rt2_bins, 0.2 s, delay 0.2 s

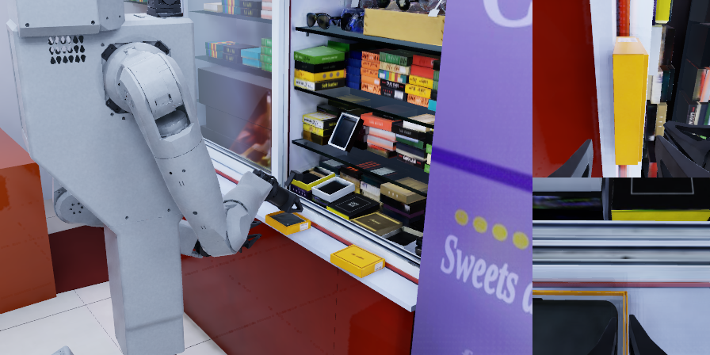R 590 210 82, 78 11 -62, 14 -99 -1, 9. L 463 267 10, 99 14 -1, 1 0 100, 43. Base. Camera -339 -1432 883, 41 84 -34, 90 -44 0

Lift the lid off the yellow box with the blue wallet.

0 127 130 128 128 128 128 230 128 128 128 128 128 128 131 128 128 128
